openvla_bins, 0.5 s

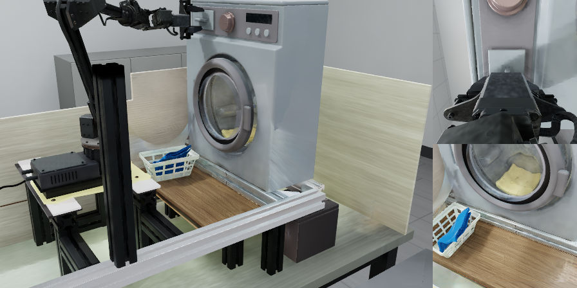R -46 -330 1137, 84 -18 52, -1 94 34, 37. Camera 497, 0 -94 -33

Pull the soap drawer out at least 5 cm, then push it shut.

118 130 118 128 127 127 179
